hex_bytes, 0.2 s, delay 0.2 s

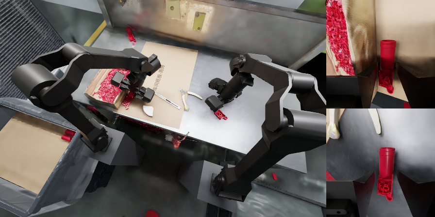R 245 552 255, -21 96 -16, 80 26 54, 41. L -155 548 321, -36 93 11, 87 38 -32, 35. Camera 737, 0 91 40, 100 0 0

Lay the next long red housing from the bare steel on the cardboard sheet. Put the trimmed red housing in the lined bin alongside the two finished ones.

8077F87FE8088087FBE3F7FB7F980180080D812E40
